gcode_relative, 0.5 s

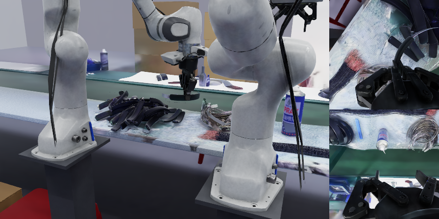R 345 -352 390, 46 -1 -89, -2 100 -2, 88. L 349 9 120, -3 2 -100, 73 68 -1, 9. Camera -784 -407 449, 87 39 -30, 41 -91 0

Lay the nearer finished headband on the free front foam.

T2 G91 G1 X-58.4 Y-22.8 Z-7.7 A0.0 B-0.3 C7.9 S0.0
